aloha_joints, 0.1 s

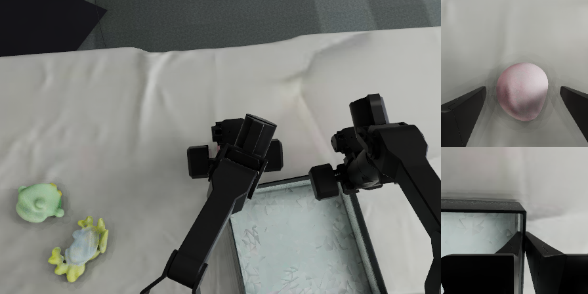R joints 1 129 101 -58 0 -5, 446 -244 70, 7 0 -100, 10 -100 1, 2. L joints -31 150 122 -31 -17 -25, 555 -18 39, 58 0 -82, -1 -100 -1, 86. Camera 204 46 944, 37 -4 -93, -11 -99 0
[-0.533, 2.623, 2.135, -0.539, -0.295, -0.435, 1.00, 0.018, 2.257, 1.764, -1.010, 0.006, -0.085, 0.02]

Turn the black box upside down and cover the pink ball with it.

[-0.539, 2.578, 2.082, -0.532, -0.298, -0.440, 1.00, 0.018, 2.257, 1.764, -1.010, 0.006, -0.085, 0.00]
